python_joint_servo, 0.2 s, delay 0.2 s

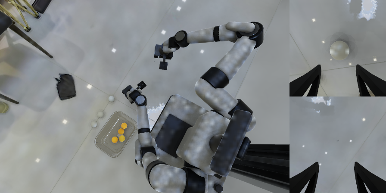R joints -6 103 -20 -127 -17 -4 -50, 369 -367 239, 15 -1 -99, 89 45 12, 53. L joints -10 -1 -54 -81 -78 34 -73, 432 -94 84, 18 -6 -98, -93 32 -19, 53. Camera 193 118 1239, 13 -21 -97, -86 -51 0
right.servo_j([-0.106, 1.795, -0.358, -2.208, -0.289, -0.075, -0.867])
right.gripper.move(0.053)
left.servo_j([-0.166, -0.017, -0.935, -1.409, -1.358, 0.597, -1.269])
left.gripper.move(0.053)

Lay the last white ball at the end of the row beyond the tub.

left.servo_j([-0.147, -0.070, -0.901, -1.293, -1.359, 0.553, -1.194])
